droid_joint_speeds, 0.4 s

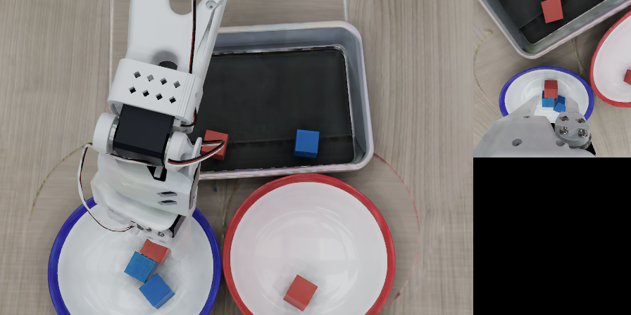R joints 13 43 -44 77 79, 297 -66 55, 22 -8 -97, 44 90 2, 30. Camera 375 -2 628, -24 0 -97, -1 100 0

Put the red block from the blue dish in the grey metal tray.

[0.00, 0.05, -0.08, 0.04, 0.00, 0.73]
